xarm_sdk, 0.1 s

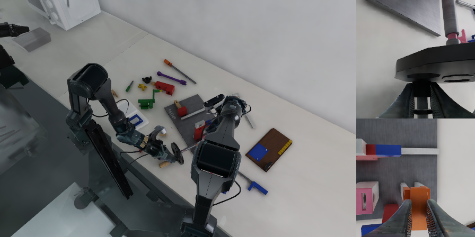R 352 -143 133, 26 18 -95, 92 -34 19, 16. L 150 -51 31, 38 -71 -60, -20 -69 70, 18. Camera -153 -356 907, 44 39 -81, 67 -75 0
right.set_servo_cartesian([352.4, -142.7, 133.1, 168.9, -14.7, 72.6])
right.set_gripper_position(139)
left.set_servo_cartesian([150.2, -51.2, 31.3, 130.6, -23.7, 8.9])
left.set_gripper_position(152)

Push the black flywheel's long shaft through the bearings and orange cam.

right.set_servo_cartesian([352.5, -142.7, 133.2, 168.7, -14.7, 72.6])
right.set_gripper_position(0)
left.set_servo_cartesian([155.8, -57.4, 38.8, 128.5, -24.5, 9.8])
left.set_gripper_position(0)
